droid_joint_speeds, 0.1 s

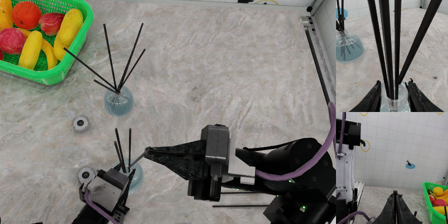R joints 46 47 26 32 -38 -3, 139 -26 314, 13 98 14, 97 -15 17, 3. L joints -80 102 11 72 -48 -14, 180 24 74, 85 -48 -21, -49 -87 -1, 28. Camera 4 -5 708, 45 -9 -89, -3 -100 9

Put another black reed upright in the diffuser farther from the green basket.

[0.01, 0.14, 0.00, 0.04, 0.00, 0.00, 1.00, 0.00, 0.00, 0.00, 0.00, 0.00, 0.00, 0.80]
